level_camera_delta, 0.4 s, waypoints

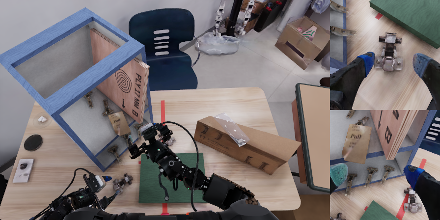R -94 709 346, -53 34 77, 83 1 57, 83. L -206 857 185, 67 56 49, 60 -1 -80, 57. Camera 925, -1 85 52, 100 1 0

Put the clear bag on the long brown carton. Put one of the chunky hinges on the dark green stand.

R439501497499498500501 L500500500500500500499
